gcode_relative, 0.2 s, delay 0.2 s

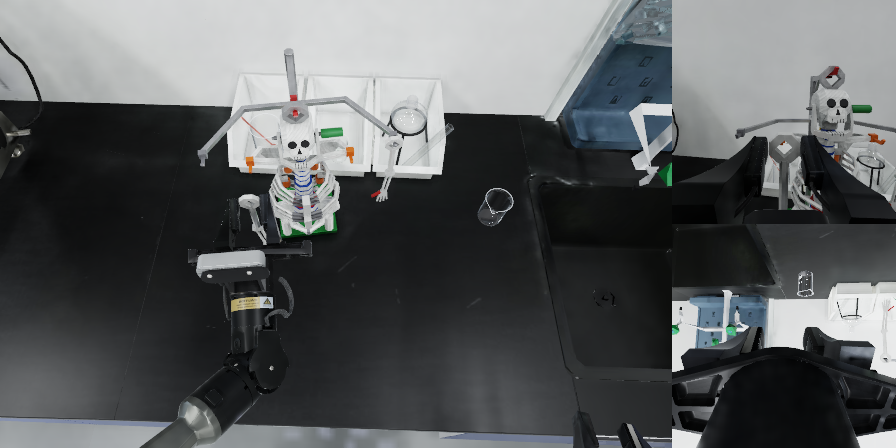R 209 -331 268, 85 -15 -50, 15 99 -3, 33. L 473 118 315, 97 12 20, 12 -99 1, 27. Camera 170 -13 839, 47 2 -88, 4 -100 0

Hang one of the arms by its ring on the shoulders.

T1 G91 G1 X0.0 Y0.0 Z0.0 A0.0 B0.0 C0.0 S34.1
T2 G91 G1 X1.2 Y-28.0 Z-2.8 A0.1 B0.0 C-0.2 S0.0
